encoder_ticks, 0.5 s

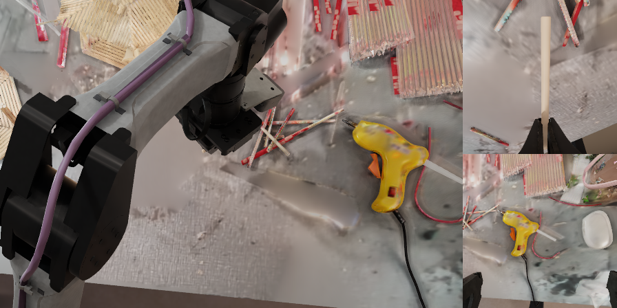R joints -14 75 90 -79 -7 -11, 273 -278 307, 45 1 -89, -2 -100 -3, 90. L joints -31 122 98 -76 -1 15, 315 46 86, -14 12 -98, -72 -69 2, 3. Camera 9 -8 867, 35 3 -94, 2 -100 -3
1889,2899,3068,1146,1967,1926,90,1696,3441,3161,1185,2031,2223,3

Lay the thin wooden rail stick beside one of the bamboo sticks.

1889,2899,3068,1146,1967,1926,90,1973,3269,2834,1455,2065,2674,0
